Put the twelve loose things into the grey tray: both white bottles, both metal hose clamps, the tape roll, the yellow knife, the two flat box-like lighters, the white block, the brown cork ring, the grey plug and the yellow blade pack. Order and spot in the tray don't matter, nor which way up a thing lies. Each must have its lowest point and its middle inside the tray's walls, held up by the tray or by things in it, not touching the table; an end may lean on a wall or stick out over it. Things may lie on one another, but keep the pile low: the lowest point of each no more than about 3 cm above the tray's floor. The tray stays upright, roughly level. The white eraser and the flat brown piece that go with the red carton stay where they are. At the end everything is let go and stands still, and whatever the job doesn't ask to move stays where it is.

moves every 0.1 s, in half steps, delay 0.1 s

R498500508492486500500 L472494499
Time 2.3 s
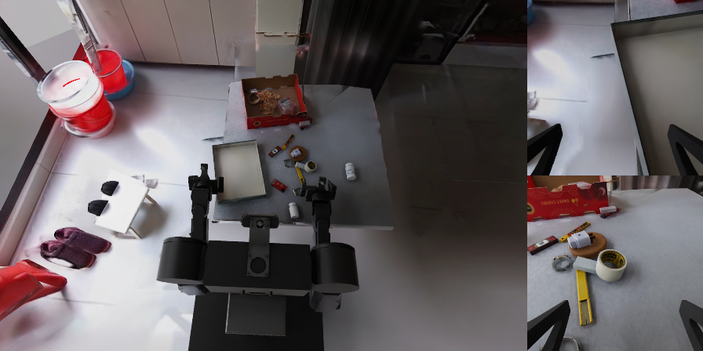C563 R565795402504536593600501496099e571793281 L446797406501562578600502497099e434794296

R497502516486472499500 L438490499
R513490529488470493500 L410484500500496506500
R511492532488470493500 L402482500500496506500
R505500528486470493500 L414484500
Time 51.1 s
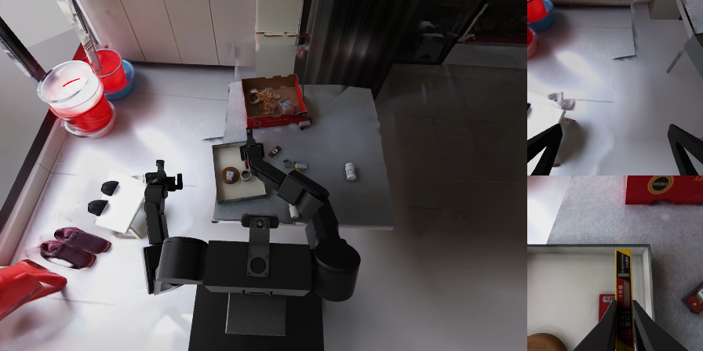C563 R490795440489578562598499519014e555753366 L405789406501562578600502497099e407784294

R487542487
R487548485494498500490
R493548484494498500490
R493536488
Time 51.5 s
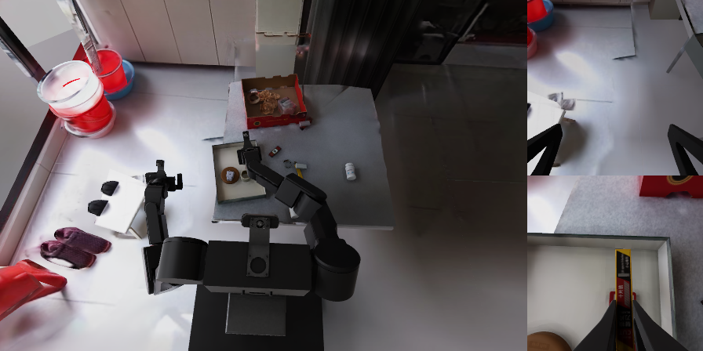C563 R488799439487577562598499522014e554755365 L405789406501562578600502497099e407784294

R493532488
R493532486
R493532486494500502490
R495532486494500502490
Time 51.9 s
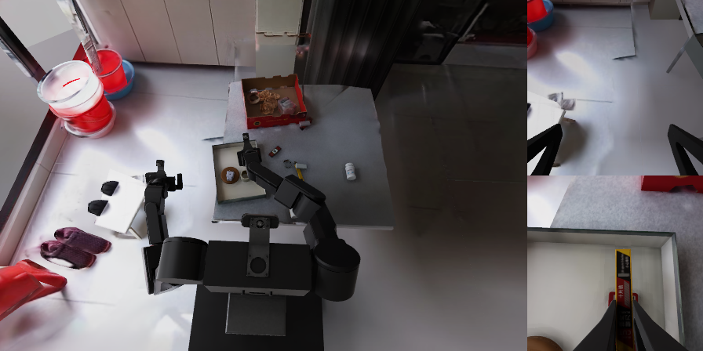C563 R488802439487577562598499522014e553756364 L405789406501562578600502497099e407784294

R495528488
R493524488
R493522488494500502514
R493518488496500502514
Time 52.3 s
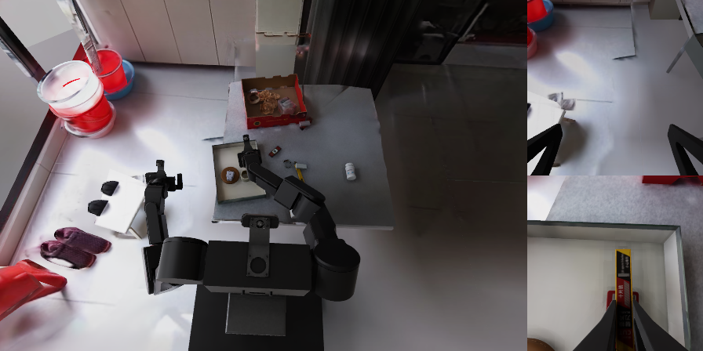C563 R488805439487577562598499522015e553756363 L405789406501562578600502497099e407784294

R493516488496500502512
R493516488
R493516488
R493516488
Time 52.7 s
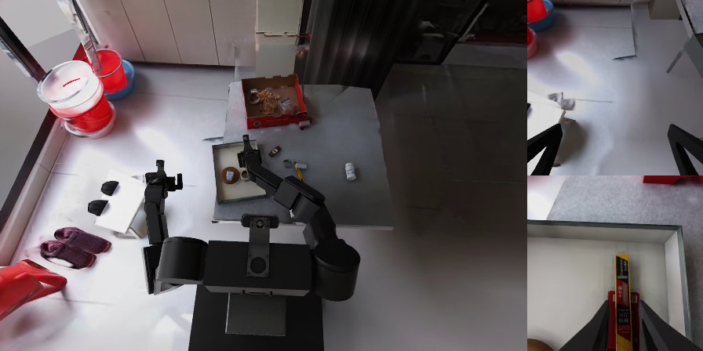C563 R488805439487577562597499522026e552757363 L405789406501562578600502497099e407784294

R496512490
R498504496
hold
hold
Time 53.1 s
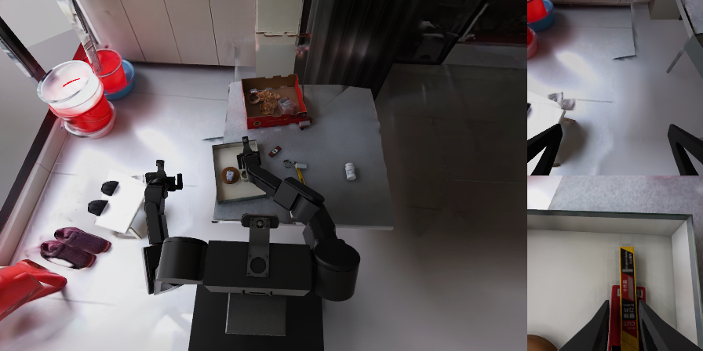C563 R487807437486578561597500523026e552757363 L405789406501562578600502497099e407784294

hold
R506466504
R512432507498498500500
R527420521502484500500
R550422538506476500500
R578456539502474496500
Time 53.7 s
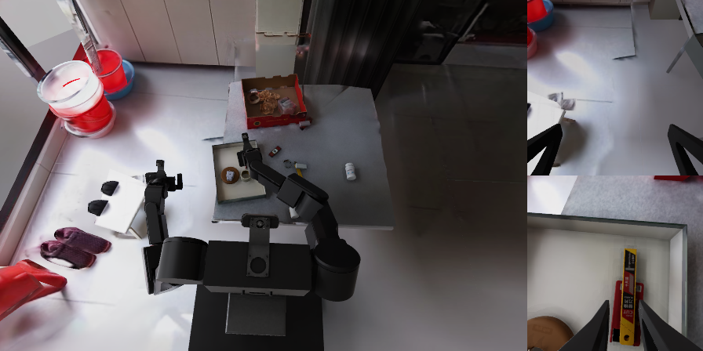C563 R488799437481581556595501530026e557754365 L405789406501562578600502497099e407784294

R584482534498472496500
R580488534496472494536
R576490535498474494536
R578494539500478494540
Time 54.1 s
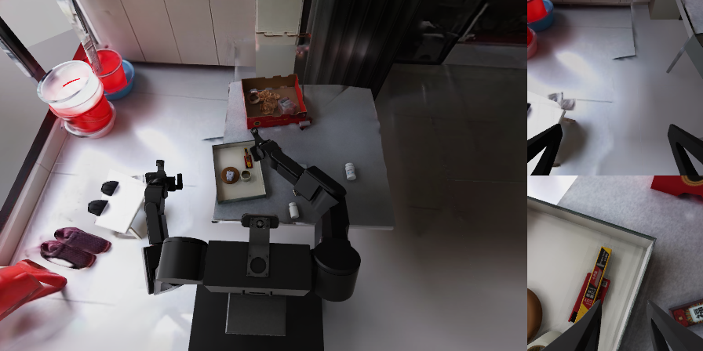C563 R499797440469583546585502553050e571747367 L405789406501562578600502497099e407784294

R576502533498482492538
R569502531498488492526
R545496524500496494509
R539498518500496494500
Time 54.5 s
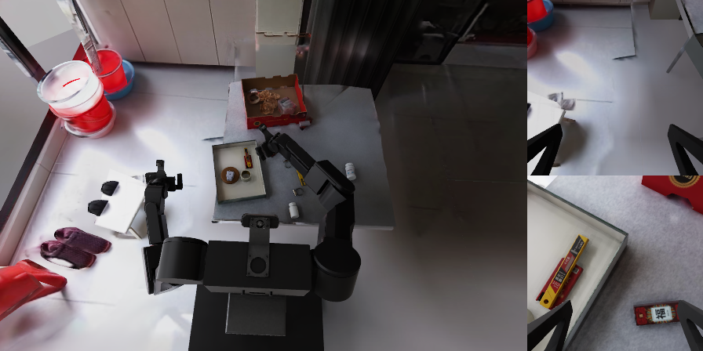C563 R509797445464585540576502564095e576742368 L405789406501562578600502497099e407784294

R531500513500490494500
R541498518502494494500
R541496518502496494500
R539498516500496494500
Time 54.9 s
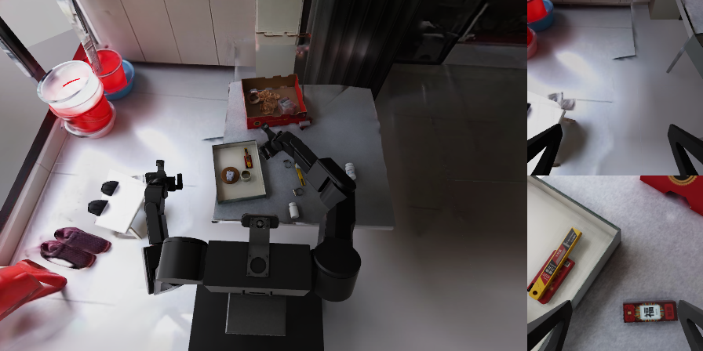C563 R512798446463585536572502570096e577739369 L405789406501562578600502497099e407784294

R533496515500496494500
R531496517502496494500
R529494515502494496500
R525496513
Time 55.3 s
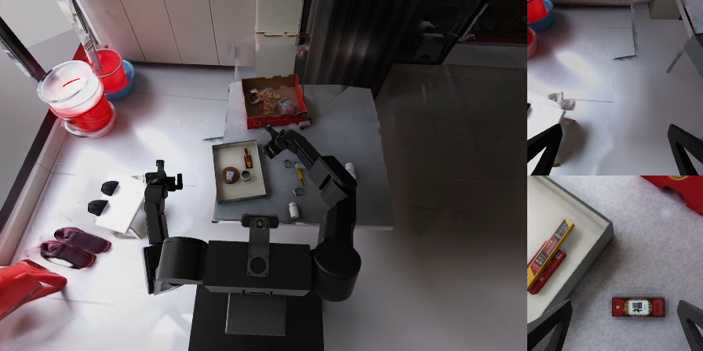C563 R515798447462586534568502573096e577737369 L405789406501562578600502497099e407784294

R519494511
R512494507e504500498
R510492506
R508492508
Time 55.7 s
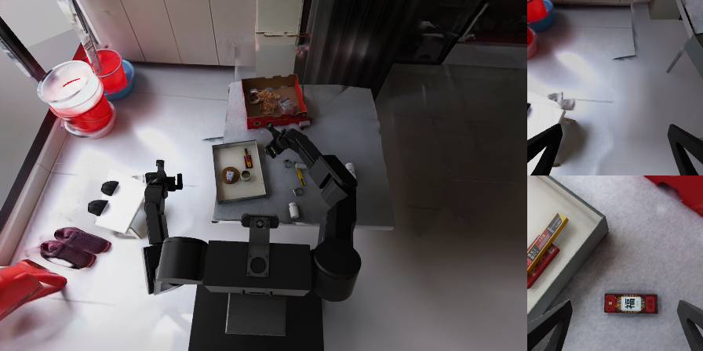C563 R517798448463587534568501574096e577737370 L405789406501562578600502497099e407784294

R508494504
R504498502
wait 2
R504522496
R506542494500504500500
R508542492
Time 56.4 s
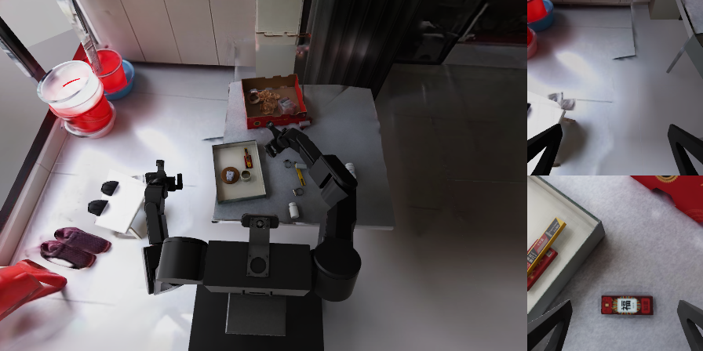C563 R518798449462586536568500573096e577737370 L405789406501562578600502497099e407784294

R505550486
R504544492
R500538494
R494534492
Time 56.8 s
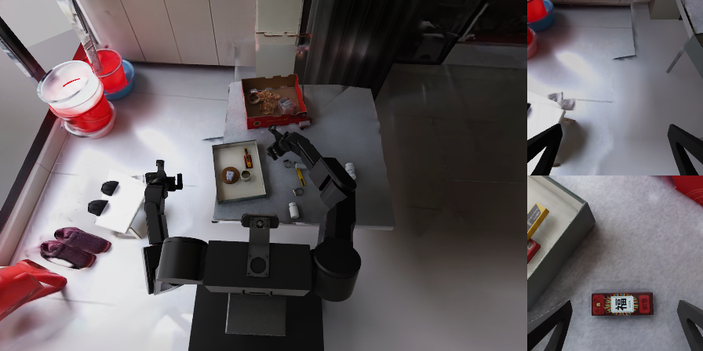C563 R520804449463586536570500571096e577739369 L405789406501562578600502497099e407784294

R494530492
R496528492
R498528494
R496526492
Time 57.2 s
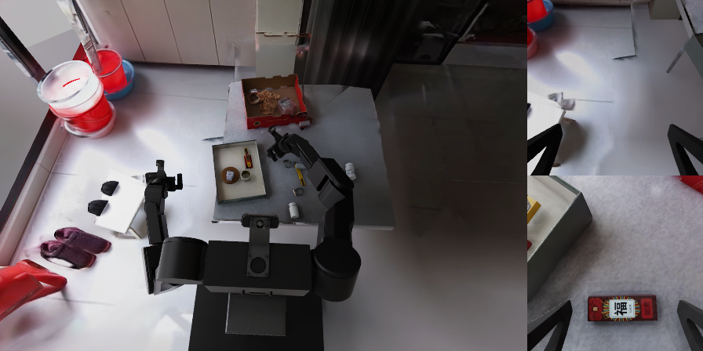C563 R520808449463586536570500571096e575740369 L405789406501562578600502497099e407784294

R496522492
R494520492
R496518492
R494518492
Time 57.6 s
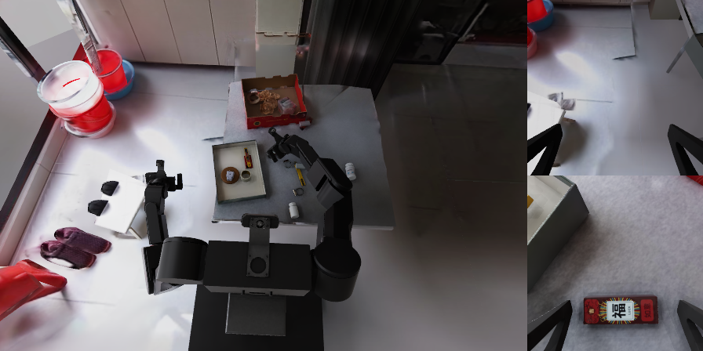C563 R520810449463586536570500571096e574740369 L405789406501562578600502497099e407784294

R494516492
R492514490
R492512490
R492512490
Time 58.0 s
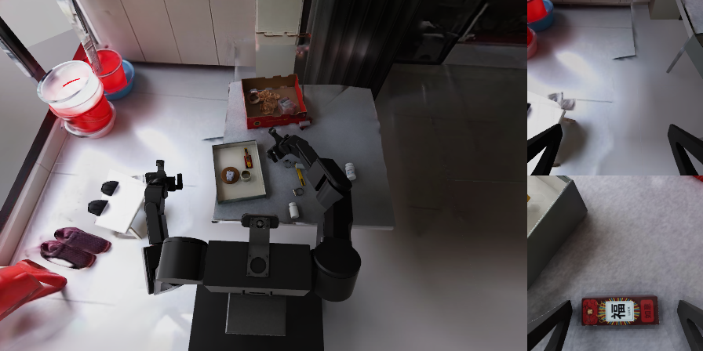C563 R520810449464586536570500571096e573740369 L405789406501562578600502497099e407784294

R492510492
R494506494
R492506494
R492506494
R494504494500498498493
R492502494500498498493
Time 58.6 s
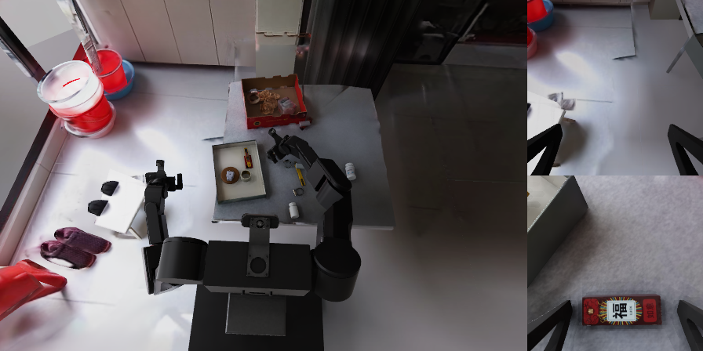C563 R520811449464586536570500571094e573740369 L405789406501562578600502497099e407784294

R494504494500498500460
R498504496500500500460
R502504498498502498460
R502504498498500500460
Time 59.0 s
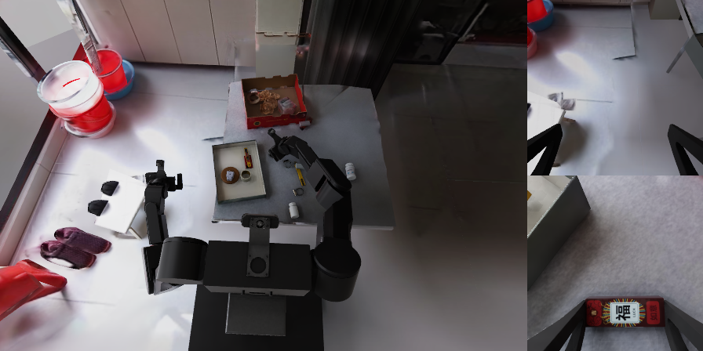C563 R520811449464586536570500571066e573741369 L405789406501562578600502497099e407784294

R500504498500500500460
R498502498500500500460
R500482496
R502464498
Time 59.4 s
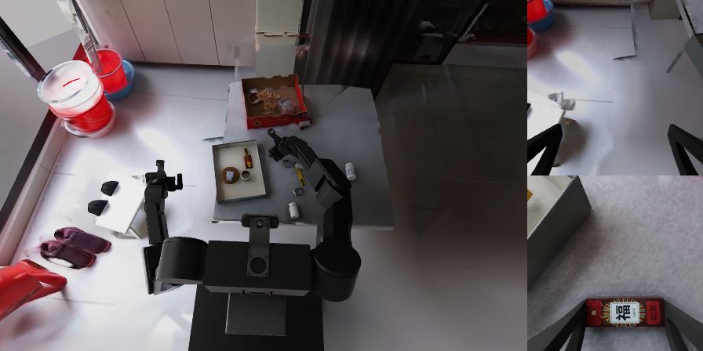C563 R520811448465587535570499571066e574741369 L405789406501562578600502497099e407784294

R485430485
R483402479
R477420487506496508490
R478454499506494508490
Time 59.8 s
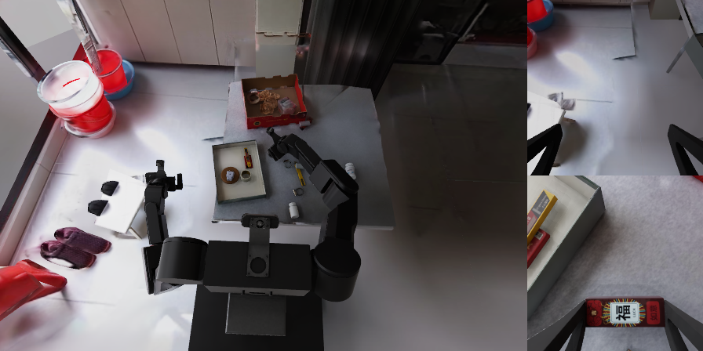C563 R518802444467588534570499571066e579740367 L405789406501562578600502497099e407784294

R492480506
R498482508
R500484508
R500484510
R502486510
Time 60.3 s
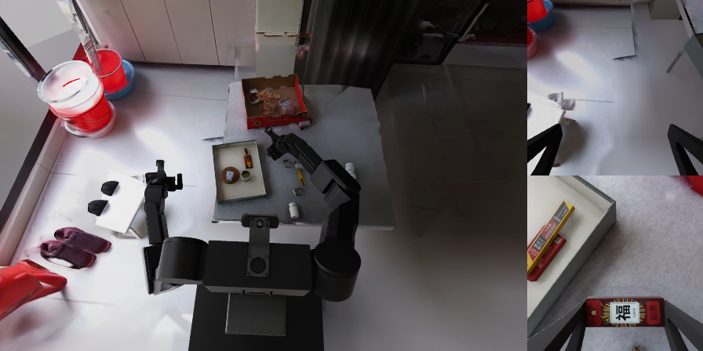C563 R517800443465587534569500572066e581740367 L405789406501562578600502497099e407784294

R502490506
R500494504
R500494504
R502494504
R500496502
R500496502
R500496502
R502496502
hold
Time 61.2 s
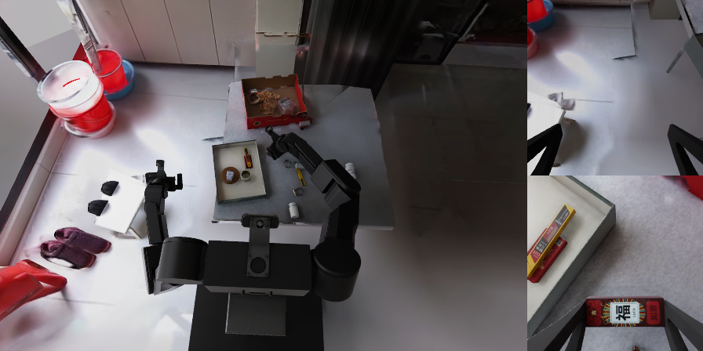C563 R517799443464587534570500572066e581740367 L405789406501562578600502497099e407784294

hold
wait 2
R485488481500504500490
R470476461500508500490
R451476440502504504490
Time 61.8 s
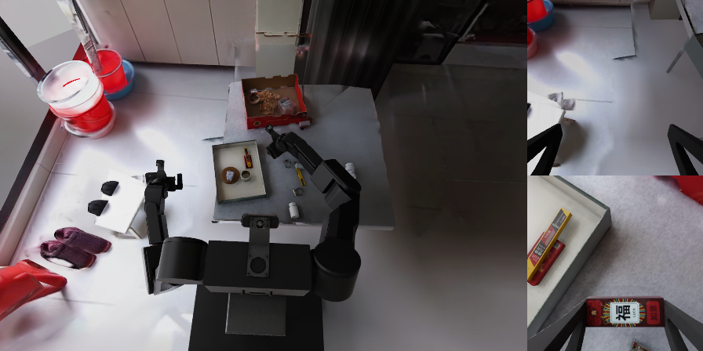C563 R516796443467587536573499568066e581741367 L405789406501562578600502497099e407784294

R447494426500504502490
R451506424498506500490
R449504428500506502490
R449504430500504502490
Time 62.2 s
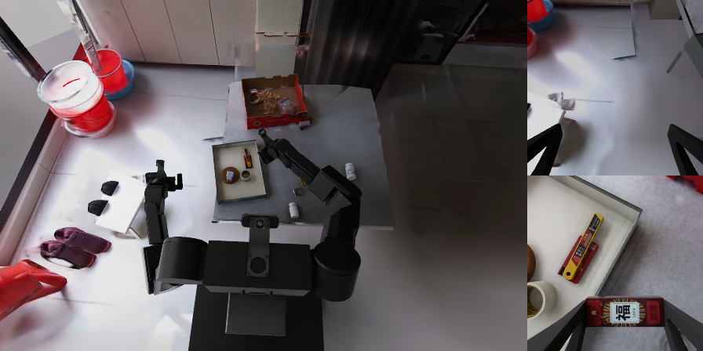C563 R509792433470587540579499562066e583746363 L405789406501562578600502497099e407784294

R445510424498504502490
R441510425498504502490e471550479
R434512421498502502490
R434514421496506504490
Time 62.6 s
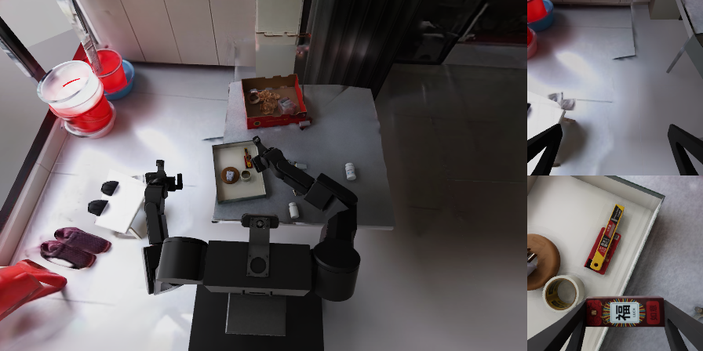C563 R502792422474587543583498555066e580752361 L405789406501562578600502497099e407784294

R443506429500506502490
R443514427500504500490
R440526421496502500490
R447546430496500500490
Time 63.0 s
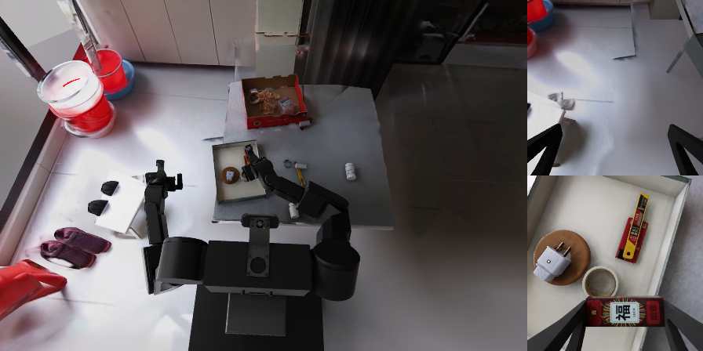C563 R493792411477586546588499547066e573759358 L405789406501562578600502497099e407784294

R459554446498500500490
R478548461
R489546474
R495542488
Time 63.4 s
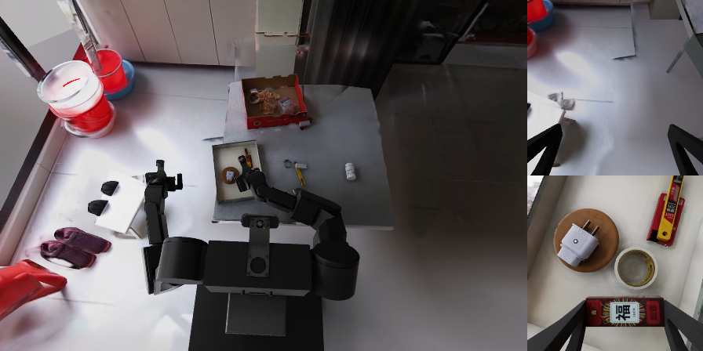C563 R487798404476586545589500546066e568764355 L405789406501562578600502497099e407784294

R497548488
R497546484
R495540484
R493534484
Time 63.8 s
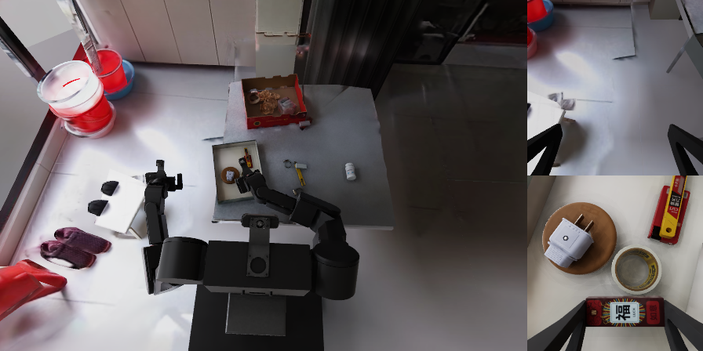C563 R487803404477585546589499546066e568766354 L405789406501562578600502497099e407784294

R493534484
R495534482
R495530482
R495528482
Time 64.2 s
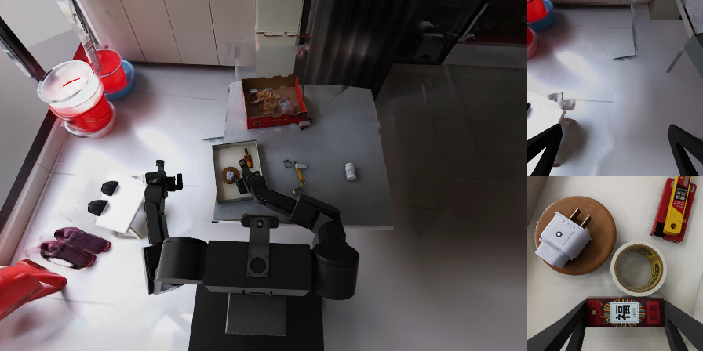C563 R487806404477585546589499546066e568767353 L405789406501562578600502497099e407784294

R493526484
R493524484496500500514
R493522482496500500514
R493518482496498498512
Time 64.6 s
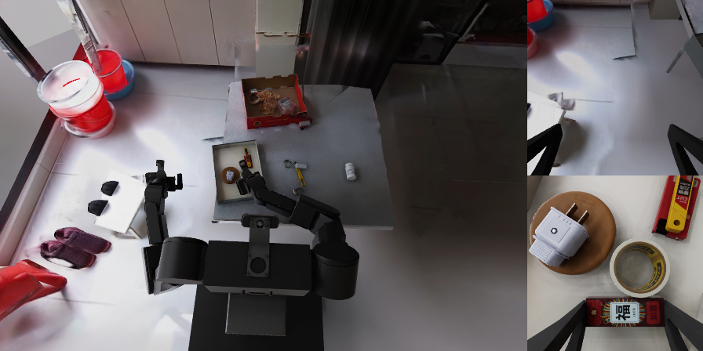C563 R487808404477585546589499546071e568767352 L405789406501562578600502497099e407784294

R495516484
R493514486
R495514486
R495514488
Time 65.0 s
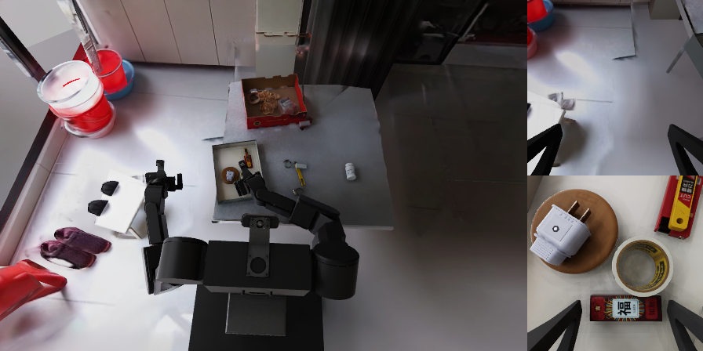C563 R487808404476586546589500546077e567768352 L405789406501562578600502497099e407784294

R498512492
R500506496
hold
hold
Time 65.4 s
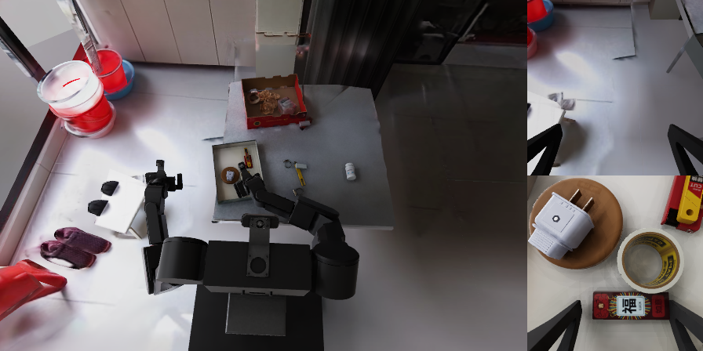C563 R486810403477586545589500546077e567768352 L405789406501562578600502497099e407784294

R502464502
R506428504
R521410519506492504500
R538406536510484504500
R572442539504484502500
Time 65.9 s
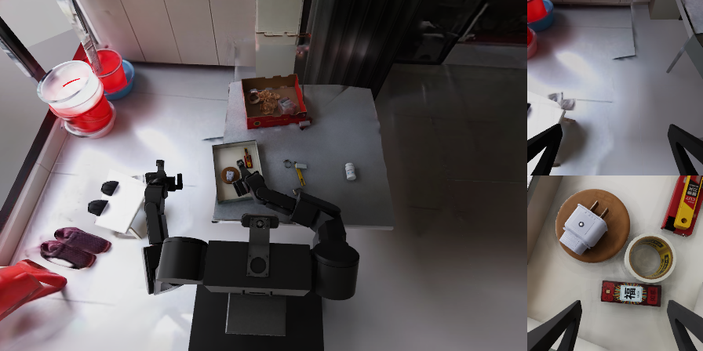C563 R487801401475588541586501551077e570765354 L405789406501562578600502497099e407784294

R580462542506482502500
R580476540506482500496
R574480539504482500500
R576482543506482502493
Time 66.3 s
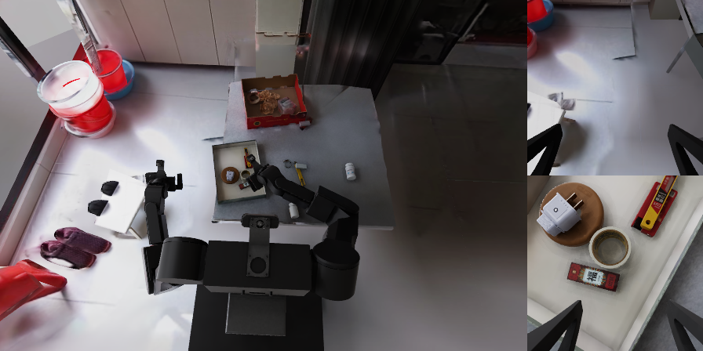C563 R499797405468588535576501565075e585758354 L405789406501562578600502497099e407784294

R582484548506482500495
R594492550504484498493
R593490554504484498495
R590490552504486498493
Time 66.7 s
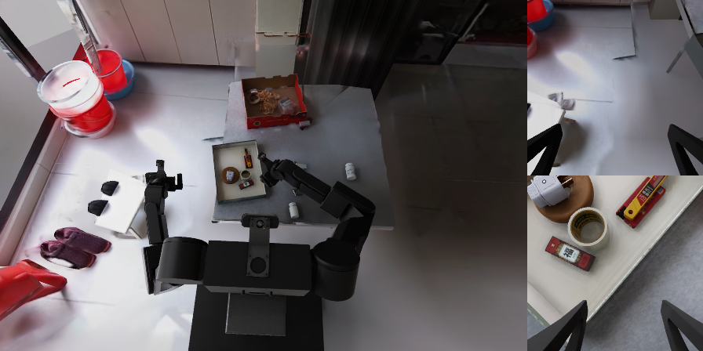C563 R511797409460587529561502579065e596751353 L405789406501562578600502497099e407784294

R588490552504486498495
R588492548502484498493
R590494550502484498495
R592496550504486496500e520464503
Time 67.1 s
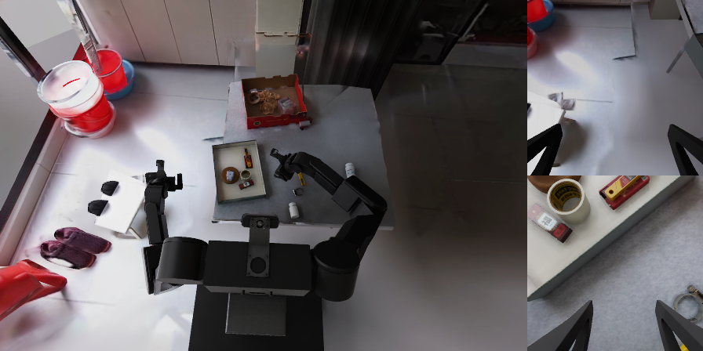C563 R524797415454586522546502589055e603743353 L405789406501562578600502497099e407784294

R594500548502486496500e514468507
R586498544502488498500
R580488550504494498500
R566486541504494498500
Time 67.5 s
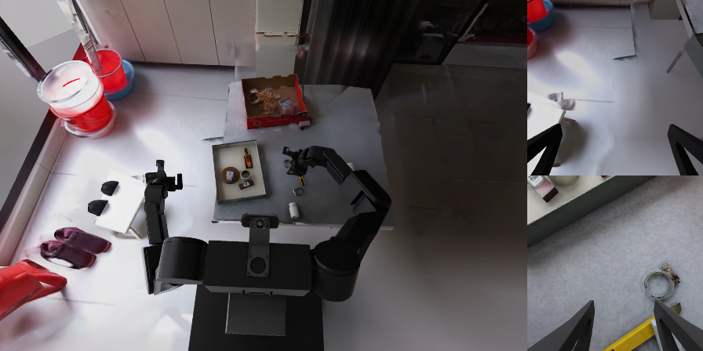C563 R537799420451586514531502595054e605738354 L405789406501562578600502497099e407784294

R545492528
R535494520502498496500
R529492515502492498500
R531488523
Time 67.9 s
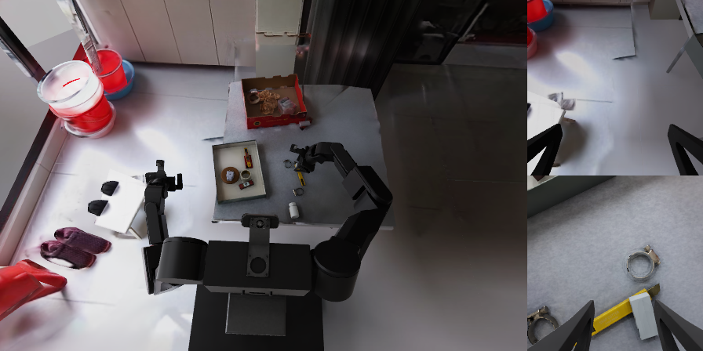C563 R545799422451587512526501597054e604734356 L405789406501562578600502497099e407784294

R523486523504498500500
R519490517502494500500
R519490519
R519488521504498498500
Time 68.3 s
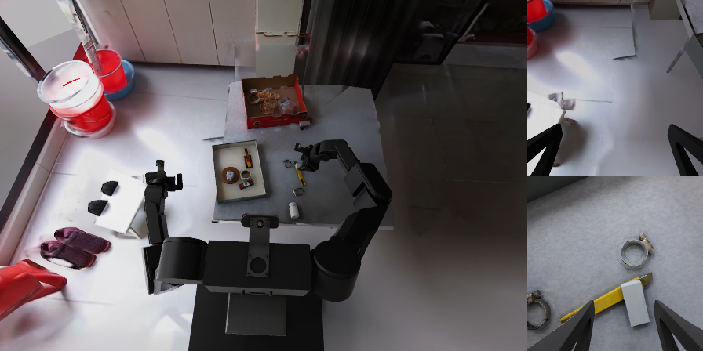C563 R549799424451586510523502597054e604732358 L405789406501562578600502497099e407784294

R519488517504496500500
R513488513
R507486514
R500486510
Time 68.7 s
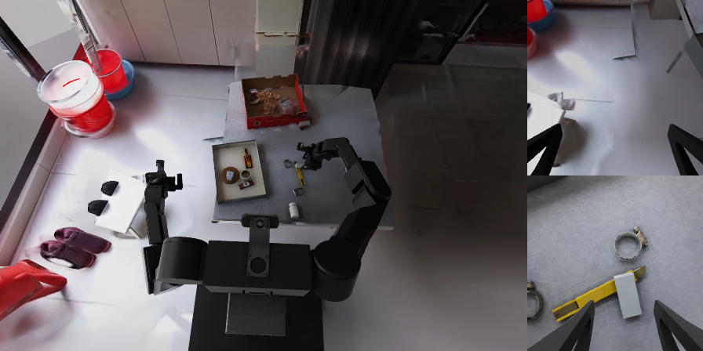C563 R551800425451586509521501598054e603731359 L405789406501562578600502497099e407784294

R500486510
R500486510
R500486510
R500488510
R500494504
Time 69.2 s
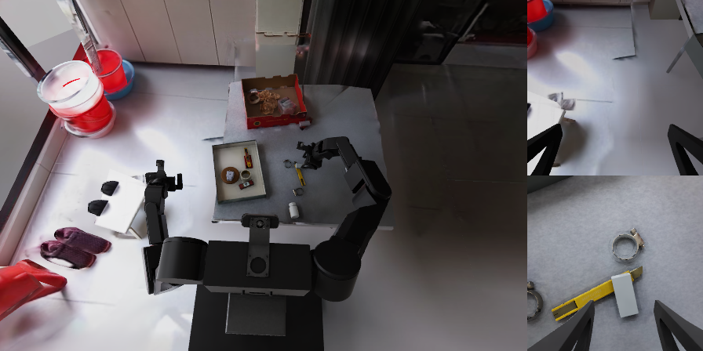C563 R551798426451586510521500598054e603730359 L405789406501562578600502497099e407784294

hold
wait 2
R500504498500484498500
R498510498500470500500
R494516508500476500500
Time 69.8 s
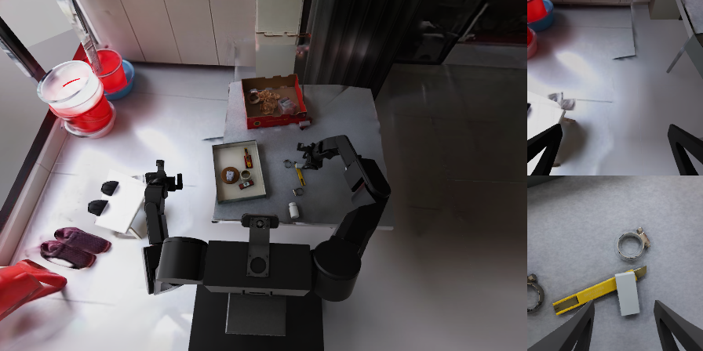C563 R551799425450587506511499599054e601729361 L405789406501562578600502497099e407784294

R496522508500484500500
R504530500498492498500
R508530498
R506518500
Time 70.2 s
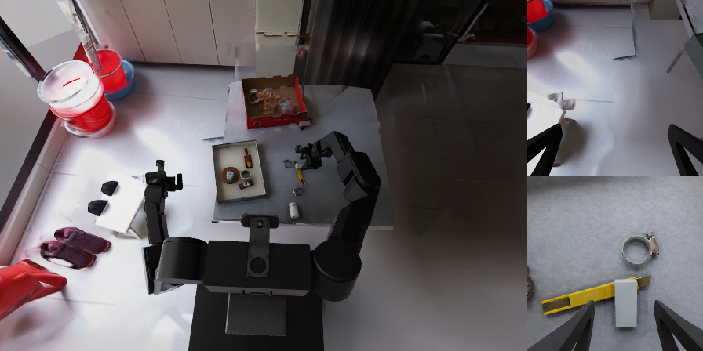C563 R550803426449586501500499600054e593727366 L405789406501562578600502497099e407784294

R504516498
R502518498
R500520496e486496509
R500520498e486496509
